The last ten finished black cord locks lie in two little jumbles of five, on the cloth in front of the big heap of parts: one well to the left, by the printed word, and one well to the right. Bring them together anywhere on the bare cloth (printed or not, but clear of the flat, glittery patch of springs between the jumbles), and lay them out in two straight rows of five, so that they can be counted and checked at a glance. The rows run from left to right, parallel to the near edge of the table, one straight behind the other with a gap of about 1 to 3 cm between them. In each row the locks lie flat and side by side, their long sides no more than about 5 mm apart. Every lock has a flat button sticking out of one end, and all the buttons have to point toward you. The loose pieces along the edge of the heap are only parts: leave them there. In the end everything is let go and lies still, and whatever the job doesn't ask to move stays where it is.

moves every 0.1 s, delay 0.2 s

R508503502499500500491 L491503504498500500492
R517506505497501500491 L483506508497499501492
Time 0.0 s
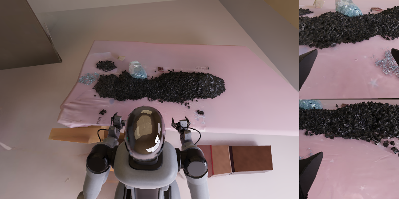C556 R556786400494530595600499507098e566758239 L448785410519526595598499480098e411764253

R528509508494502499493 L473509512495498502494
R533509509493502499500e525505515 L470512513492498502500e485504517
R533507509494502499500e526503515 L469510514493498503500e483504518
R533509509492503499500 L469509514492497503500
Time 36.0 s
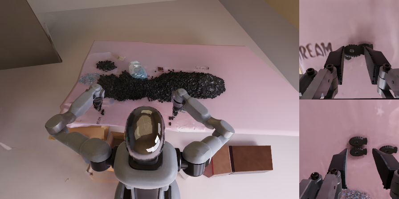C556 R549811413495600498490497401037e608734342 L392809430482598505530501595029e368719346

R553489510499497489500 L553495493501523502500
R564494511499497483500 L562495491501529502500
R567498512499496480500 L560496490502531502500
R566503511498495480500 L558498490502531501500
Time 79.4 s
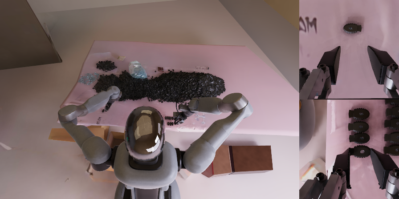C556 R552817401464593501507502600029e609676353 L402813434459591506514500599040e379717362

hold
hold
hold
hold
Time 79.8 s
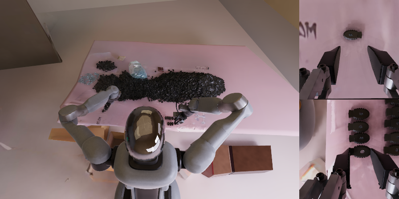C556 R552817401464593501507502600029e609676353 L401814434458591505514500599040e379718362

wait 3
R500502500500500502500 L494505501
R501505499500499504500 L488510502500501500500
R502507499 L487513501
R503508500 L488513500
R501506500 L492511500
R500504500 L494508500
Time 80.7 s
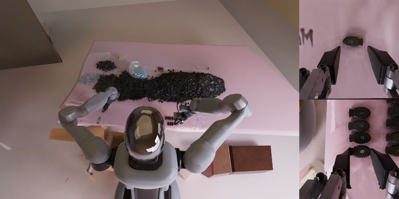C556 R552819401460592500507502600029e609678353 L397819435458591506515500599040e379719361

L496505501
L498504501
R500500500500500501514 L500502501500501499483
R500500500500500501507 L500501500500501499483
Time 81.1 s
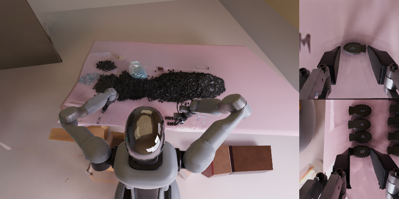C556 R552820401461592500507502600029e609679354 L395821435458591506515500599040e379720360

L500501499500500500487
L500500499500500500495
L500501499500500500495
L500501499500500500495
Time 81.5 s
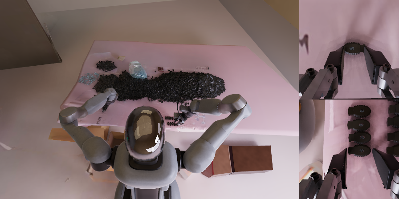C556 R552820401460592501507502600036e609679353 L395821435459591506515500599029e379720360

R501499500 L500500499500500500505
R501497500 L500499499
R503493500 L501492499
R505488500 L501485499
R506486499 L503476501
R506485499 L506472501
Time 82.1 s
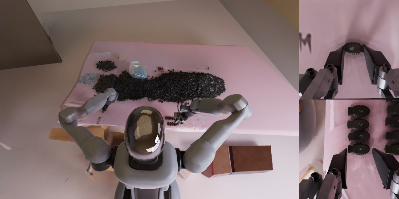C556 R553818401460591501507502600036e610678352 L395819435459591506516501599029e378719360

R505487499 L507476501
R505489499 L505481501
R503494499 L502489501
R501498499 L501494502
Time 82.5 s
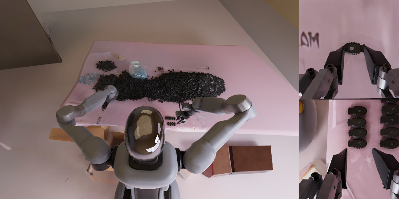C556 R555812401459591501507502600036e612675349 L397811434459591506516501599029e377716360

L500498501
L500498501
L500498501
hold
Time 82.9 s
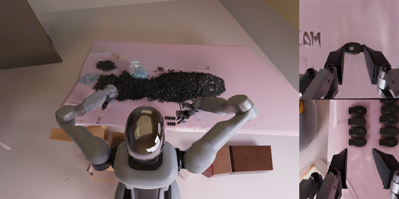C556 R555812401460591501507502600036e612674349 L398810434459591506516500599029e377715360

hold
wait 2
R503491500 L510498498500504500500
R505483500 L521497495500508500500
R522478503501500497500 L539496489500518500500
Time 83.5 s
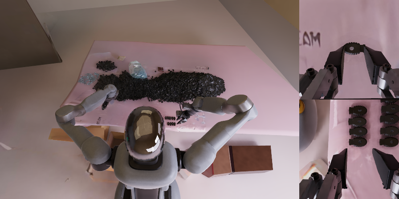C556 R556810400460592500507503600036e613672347 L400808434459591508518500598029e377715360

R538477503500500495500 L552496485500526500500
R551480505501501492500 L558497483499531500500
R558484508501501491500e511495478 L556498484499532500500
R558487506501501491500e511499480 L554499484500533499500e503488506
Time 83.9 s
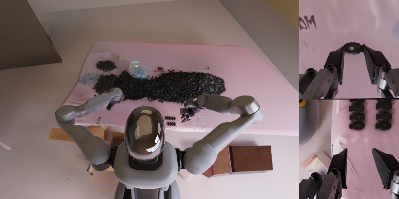C556 R569802402466594501506502600036e616668341 L416807431462591520547500588029e377713360

R555488508502501491500 L551500485500533499500e503486506
R546489506501500492500 L547500485499533500500
R540492505500501494500 L546502485499532501500
R530494504500501497500e505504492 L544502485500532500500
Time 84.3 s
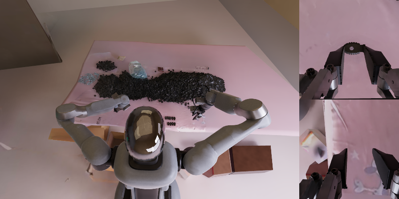C556 R592797404479598501506500600036e619666335 L439806426477591536585500553029e378710362

R523495503501501498500e506505492 L544502485500533500500
R511497503 L541502485499532500500
R504499502 L541502486499532500500
R501500501 L541502487500531500500
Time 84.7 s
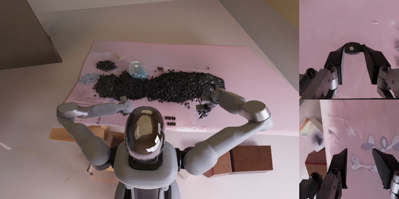C556 R599796405481598502507499600036e620667333 L454807422493591542599501515029e379709364

L540502486500531500500
L540502485499532500500
L539502486499532501500
L540502487500531501500e512497510
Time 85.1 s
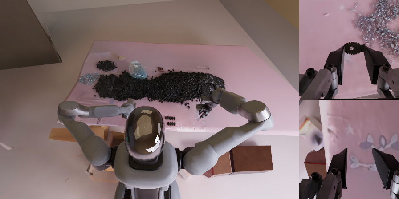C556 R599796405481598502507499600036e620666333 L471807418513590541595500469029e381707366

L539503488500530500500e515494513
L540503487499531500500
L539503488500531501500
L541503488500530501500
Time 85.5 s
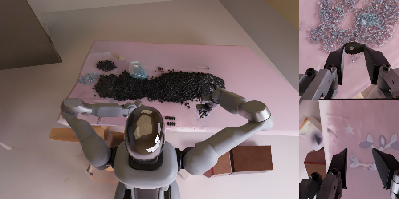C556 R599796405482598502507499600036e620666333 L489807412530590530570500429029e388704371

L542504487500530501500e540477524
L546504488500530501500e550473525
L547504490501531502500
L547508490500527501500
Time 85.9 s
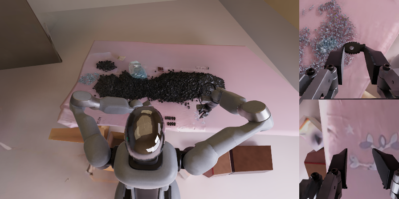C556 R599796405482598502507499600036e620666333 L508808406541590514531501405029e402698380

L545511491500523501500
L536516494501515501500e548498510
L529517495500508501500e539503506
L517518497500503501500
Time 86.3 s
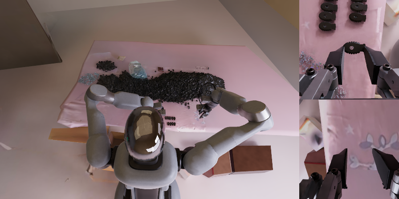C556 R599796405481598502507499600036e620666333 L528811401543590500497502400029e421695387

L514517499
L506512499
L502505500
L500502502
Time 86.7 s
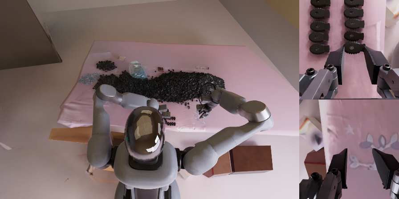C556 R599796405481598502507499600036e620666333 L534817400542591499495501400029e430697389

L499501501
L499501500
hold
hold
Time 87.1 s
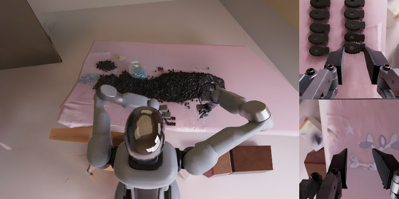C556 R599796405481598502507499600036e620666333 L534817401542591499495501400029e430698389

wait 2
L499504499
L499506499
L499508500
L500508501
L499506501
L500505500
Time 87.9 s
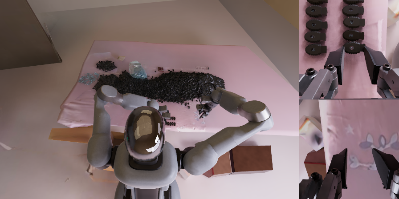C556 R599796405481598502507499600036e620666333 L533820400542591499495501400029e431699389

L500502501
hold
L500500500500499500514
L500500500500499500508
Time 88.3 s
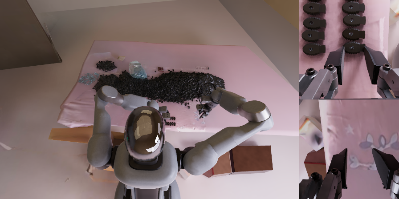C556 R599796405481598502507499600036e620666333 L533821400542591499495501400029e431700389

L500500499500500500505
hold
hold
hold
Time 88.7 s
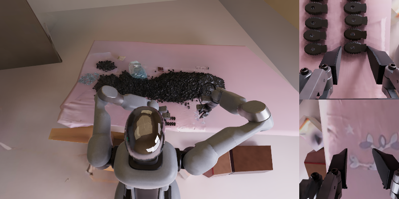C556 R599796405481598502507499600036e620666333 L533821401542591500495502400037e431700389

L499499500
L498498500
L497493501
L495488502
L494484502
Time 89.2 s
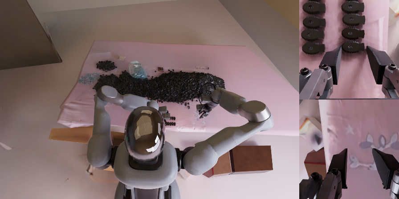C556 R599796405481598502507499600036e620666333 L532820400542591499495501400037e430699389

L494483501
L497479503
L500476507
L504468513
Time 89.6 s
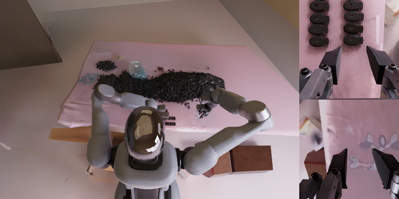C556 R599796405481598502507499600036e620666333 L530814401542591499495501400037e427695388

L505464516
L506469516e505475498
L505477514e507478498
L502489508
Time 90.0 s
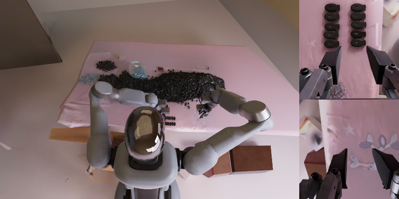C556 R599796405482598502507499600036e620666333 L531801405542591499495501400037e426688388

L500496505
hold
hold
L501499502
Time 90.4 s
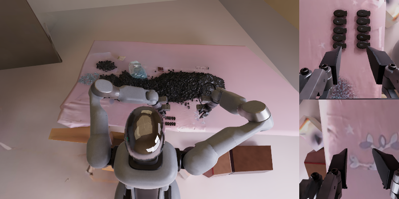C556 R599796405482598502507499600036e620666333 L532799407542591499495501400037e427684387

L501499502
hold
hold
hold
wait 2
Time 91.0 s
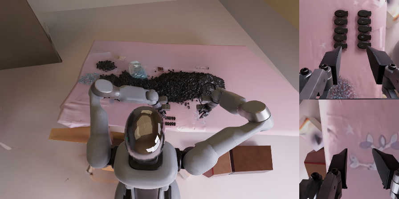C556 R599796405482598502507499600036e620666333 L532799407542591499495502400037e427683387

hold
hold
hold
hold
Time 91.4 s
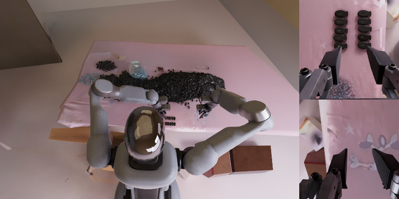C556 R599796405482598502507499600036e620666333 L532799407542591499495502400037e427683387

hold
hold
hold
hold
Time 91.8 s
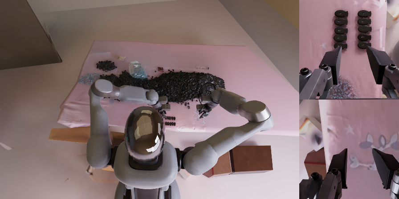C556 R599796405482598502507499600036e620666333 L532799407542591499495502400037e427683387

hold
hold
hold
hold
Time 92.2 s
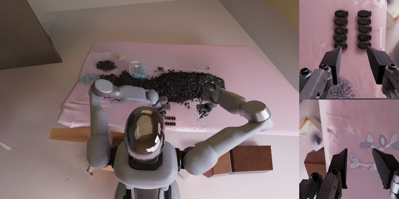C556 R599796405482598502507499600036e620666333 L532799407542591499495502400037e427683387

done
